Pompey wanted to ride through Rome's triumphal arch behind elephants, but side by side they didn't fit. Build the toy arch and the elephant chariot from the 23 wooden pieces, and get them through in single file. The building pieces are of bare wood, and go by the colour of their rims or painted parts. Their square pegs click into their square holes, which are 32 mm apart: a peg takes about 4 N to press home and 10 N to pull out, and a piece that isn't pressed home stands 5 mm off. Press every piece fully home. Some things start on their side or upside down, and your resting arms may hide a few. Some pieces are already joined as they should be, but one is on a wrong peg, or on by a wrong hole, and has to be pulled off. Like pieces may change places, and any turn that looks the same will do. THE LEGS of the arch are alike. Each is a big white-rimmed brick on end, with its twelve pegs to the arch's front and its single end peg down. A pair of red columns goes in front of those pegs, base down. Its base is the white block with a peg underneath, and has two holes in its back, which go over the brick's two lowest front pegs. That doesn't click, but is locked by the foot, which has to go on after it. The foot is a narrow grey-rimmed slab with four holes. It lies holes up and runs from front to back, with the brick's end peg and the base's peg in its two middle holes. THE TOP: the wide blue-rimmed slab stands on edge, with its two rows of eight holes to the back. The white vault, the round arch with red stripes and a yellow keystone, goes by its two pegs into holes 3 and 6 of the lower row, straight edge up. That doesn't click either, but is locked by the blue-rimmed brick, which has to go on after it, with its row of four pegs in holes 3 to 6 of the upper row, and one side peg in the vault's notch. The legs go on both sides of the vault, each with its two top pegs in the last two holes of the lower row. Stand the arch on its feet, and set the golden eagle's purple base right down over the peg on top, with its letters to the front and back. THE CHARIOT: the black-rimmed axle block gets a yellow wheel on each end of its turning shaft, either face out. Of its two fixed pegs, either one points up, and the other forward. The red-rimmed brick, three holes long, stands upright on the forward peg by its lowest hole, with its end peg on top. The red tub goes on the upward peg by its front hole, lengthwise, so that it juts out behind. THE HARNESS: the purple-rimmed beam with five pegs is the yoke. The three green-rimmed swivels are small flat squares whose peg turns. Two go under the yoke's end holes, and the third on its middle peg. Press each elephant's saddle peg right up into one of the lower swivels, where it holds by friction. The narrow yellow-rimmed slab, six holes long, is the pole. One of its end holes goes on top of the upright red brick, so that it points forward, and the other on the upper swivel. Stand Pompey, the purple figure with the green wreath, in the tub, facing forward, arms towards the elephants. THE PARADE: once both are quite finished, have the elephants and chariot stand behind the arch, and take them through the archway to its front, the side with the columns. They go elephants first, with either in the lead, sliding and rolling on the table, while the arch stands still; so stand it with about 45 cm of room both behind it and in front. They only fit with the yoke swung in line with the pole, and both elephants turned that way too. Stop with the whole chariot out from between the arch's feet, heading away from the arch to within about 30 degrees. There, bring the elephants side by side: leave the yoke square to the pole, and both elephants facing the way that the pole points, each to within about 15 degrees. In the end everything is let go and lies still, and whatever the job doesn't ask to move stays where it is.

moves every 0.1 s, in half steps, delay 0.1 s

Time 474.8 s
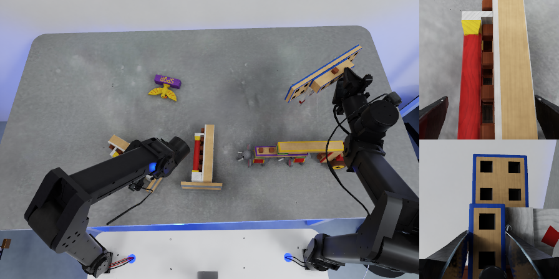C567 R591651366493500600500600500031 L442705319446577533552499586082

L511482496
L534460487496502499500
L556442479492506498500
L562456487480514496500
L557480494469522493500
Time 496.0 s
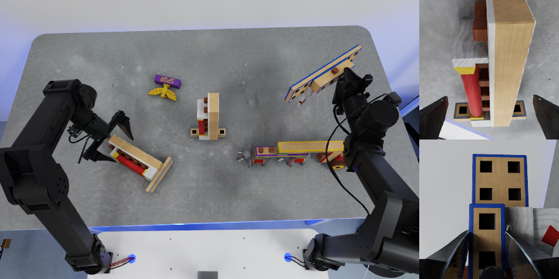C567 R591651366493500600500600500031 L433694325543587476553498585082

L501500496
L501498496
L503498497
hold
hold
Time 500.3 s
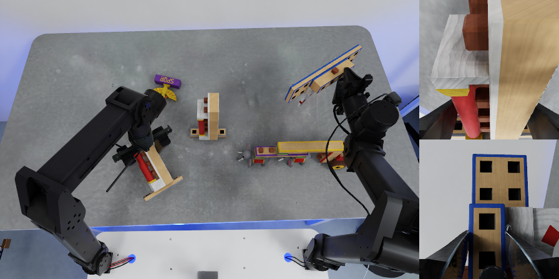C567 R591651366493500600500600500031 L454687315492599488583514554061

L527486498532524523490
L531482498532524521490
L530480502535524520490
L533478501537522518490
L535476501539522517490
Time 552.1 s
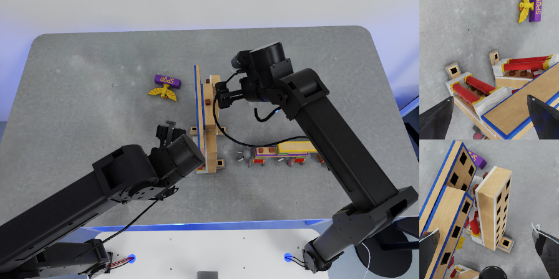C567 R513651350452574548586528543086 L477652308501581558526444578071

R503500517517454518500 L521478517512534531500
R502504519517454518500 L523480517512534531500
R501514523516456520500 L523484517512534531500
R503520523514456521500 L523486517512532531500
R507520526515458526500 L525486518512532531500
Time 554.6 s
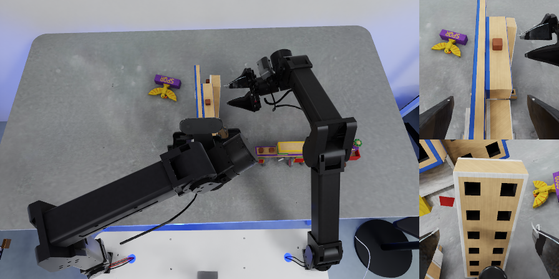C567 R512676363404528491501537593086 L497650321496561579600500505071

L507504506
L505502503
L506502501
L506502501
L505502503
L503502503
hold
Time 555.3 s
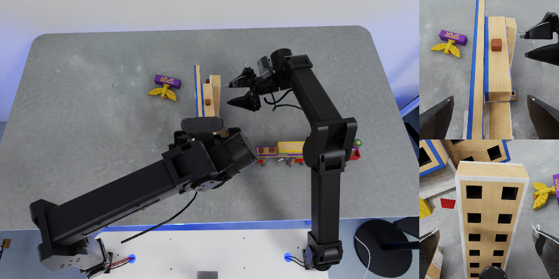C567 R512675363404527491501536593086 L497650322496561579600500505071

hold
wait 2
R485502503496500499492 L499510512500502500491
R470504506494500499492 L498518526500502500491
R464506507496500499495 L498520530500500498494
R468510505 L500516527
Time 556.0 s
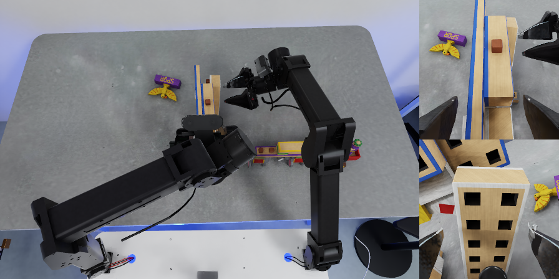C567 R509675364404527490501538593079 L497653325495561579600501505063

R483512504 L501510515
R489510504 L503508513
R489508502 L501510513
R487508501 L501512515
R485510501 L501512513
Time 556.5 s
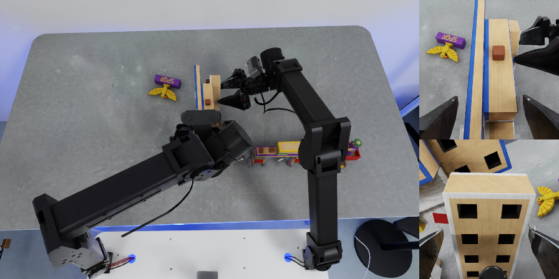C567 R504676364404526490501539592079 L497655329496560580600500506063

R487510503 L503512513
R489508504 L501512513
R491508504 L502510511
R495508503 L503504505
R499506504
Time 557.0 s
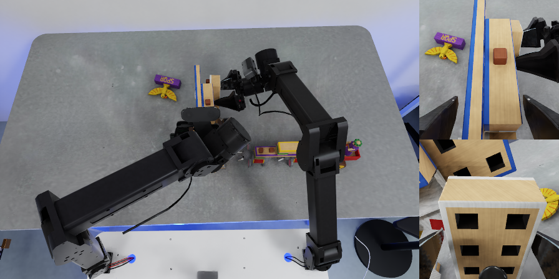C567 R501677363404526489500539592079 L497658332496560580600500506063

R501506504
R501506504
R503506505
R503506505
R502504502
hold
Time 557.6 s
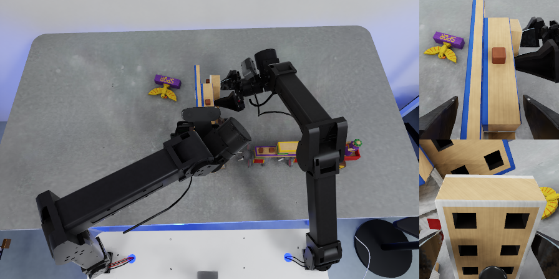C567 R500677363404527490501539592079 L497658332496561579600500505063

hold
hold
hold
R500500500498500500460 L500500500500500500460
R500500500500500500460 L500500500500500500460
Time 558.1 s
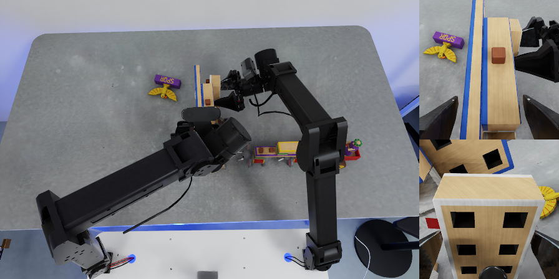C567 R501678364404528490501539592072 L497658332496561579600500505056

R500500500500500500460 L500500500500500500460
R500500500500500500460 L500500500500500500460
R500500500500500500460 L500500500500500500460
R500500500500500500460 L500500500500500500460
R501500504
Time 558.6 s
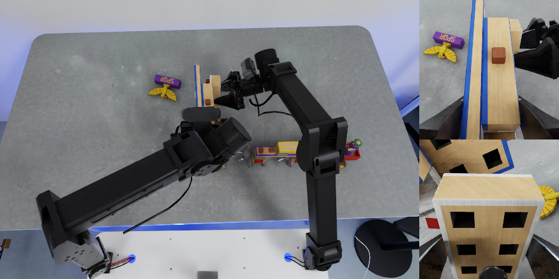C567 R501678364404528490502539592063 L497658332496561579600500505047

R500500510
R501498515
R501498515
R503498517
R502496519
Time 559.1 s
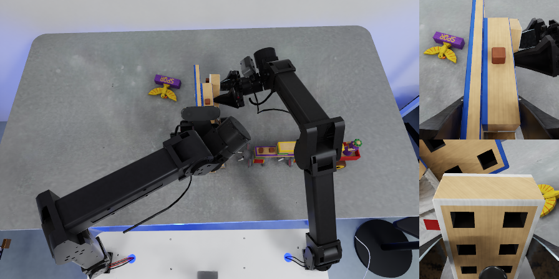C567 R500678365405528489502542591063 L497658333496561579600499505047

R502496519506500501490
R502496519506500501490
R502496521508500502490
R504496521510500502490
R504494519510500502490
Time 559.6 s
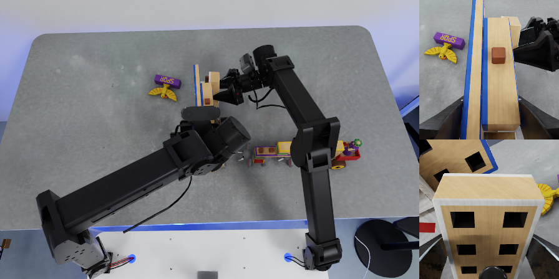C567 R500678367405528488502544590063 L497658333496561579600499506047

R503494515512500503490
R504494511512500503490
R503494507510500502490
R503494507510500502490
R503496507508500502490
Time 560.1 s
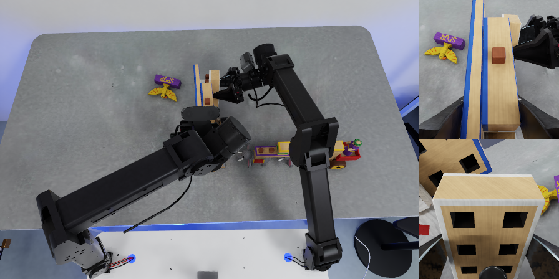C567 R500678369405528489502543590063 L497658333496561580600500506047

R503496507508500502490
R503496507508500502490
R503496507508500502490
R501496504
hold
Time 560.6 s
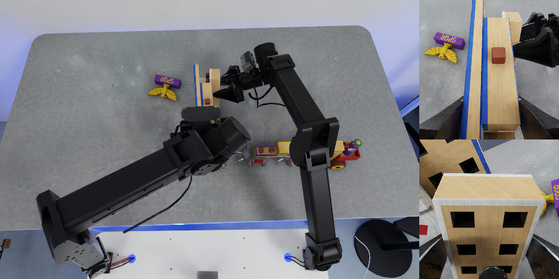C567 R501678370404527490501539592063 L497658333496561580600500506047

R498502498
R499502496
R499502496
R498502498
hold
R498502498
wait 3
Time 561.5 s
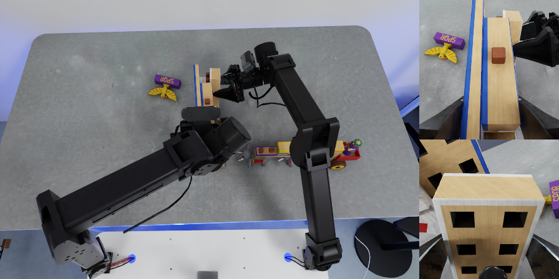C567 R501677370404528490502538593063 L497658333496561579600500506047

hold
hold
L499494496
R500498498 L500490490
L498488481
L495488474502502498490
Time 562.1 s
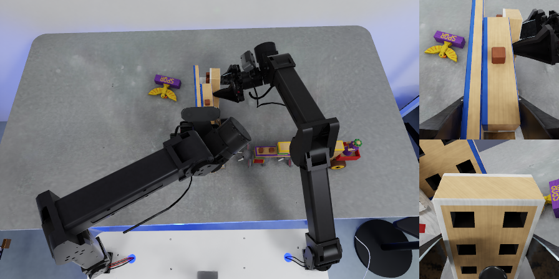C567 R501677370405528490502538592063 L496658332496562579600500506048

R500496500 L492488472
R500496500 L492488472504502499490
R500494500 L491488474
R500494500502500502490 L487488475506502499490
R500494500 L485488474506500499490
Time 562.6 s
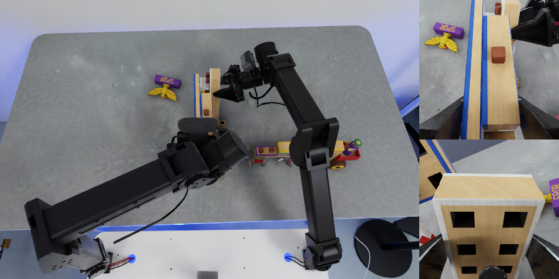C567 R501678370405528490502539592063 L495658324499563577600500502048

R500494500 L485488474506500499490
R498490491508500500490 L483488476506500499490
R496488481512500501490 L482490478506500499490
R495490474516500499490 L480490477506498501490
R495488474518500500490 L482490478508498500490
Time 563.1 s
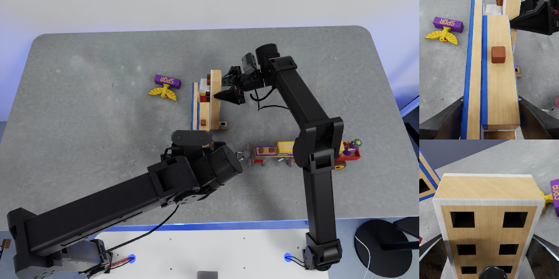C567 R501677368405528492502536593063 L493658317502564577600499498047

R493490474518500500490 L480492477508498500490
R496490472518500500490 L480492477506498501490
R496490472518500500490 L484492486506498501490
R494492472518498500490 L488492497506498501490
R494492472519498498490 L491492504506496501490
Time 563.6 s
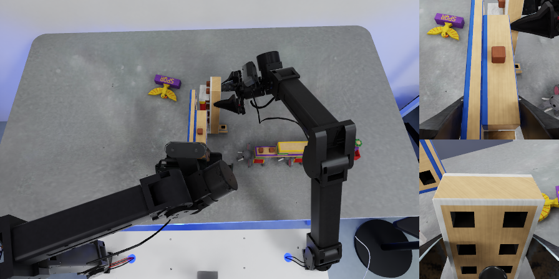C567 R501676361405530495503524597063 L491658311504563577600499497047

R496492471519500498490 L492492507506496501490
R494494470518500500490 L492492507506496501490
R496494472520500500490 L492492507506496501490
R495494485515500499490 L492492507506496501490
R495494487513500499490 L492492507506496501490
